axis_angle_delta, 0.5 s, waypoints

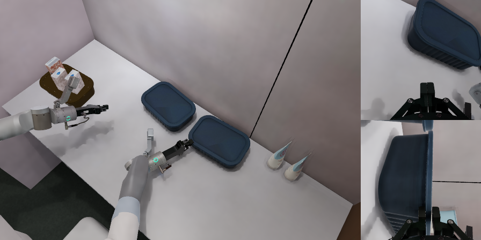R 714 -197 67, 93 -36 -7, 7 -3 100, 8. L 602 161 152, 84 -28 -46, -2 -87 50, 0. Camera 247 -481 1120, 43 31 -85, 59 -81 0

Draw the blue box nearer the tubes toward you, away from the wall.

right position: -9.0 -3.3 -0.1; rotation: -0.01 0.01 1.00 12.0; gripper: 0.0
left position: -1.8 -9.2 -0.8; rotation: 0.49 -0.21 -0.85 14.6
